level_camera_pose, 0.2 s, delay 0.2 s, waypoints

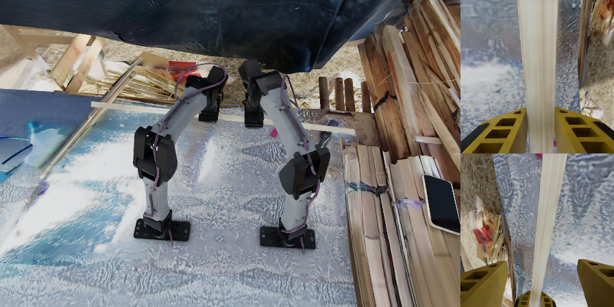R 95 694 515, 1 95 32, 1 32 -95, 65. L -59 757 552, 0 95 32, 12 -31 94, 22. Camera 918, 2 89 46, 100 -2 0
R524673379501595532501532405065 L485689388500595532512469594022

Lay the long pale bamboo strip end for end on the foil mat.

R524683384502593536496536407065 L486688387494593536505464593000
